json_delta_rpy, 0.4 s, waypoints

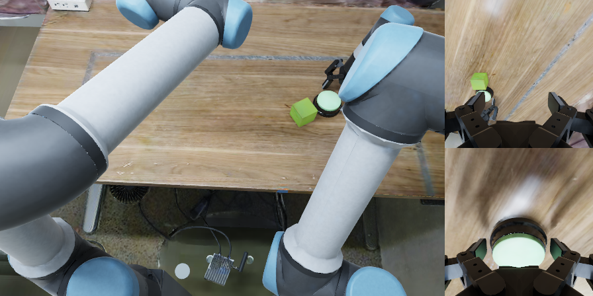R 587 -292 31, -17 30 -94, -86 -50 0, 85. L 580 52 310, 17 -30 -94, 87 50 0, 85. Camera -46 26 914, 45 2 -89, 4 -100 0

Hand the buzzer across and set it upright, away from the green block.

{"right": {"position": {"x": -0.8, "y": 0.0, "z": -7.7}, "rotation": {"roll": 0.0, "pitch": 0.1, "yaw": 0.1}, "grip": 0.99}}
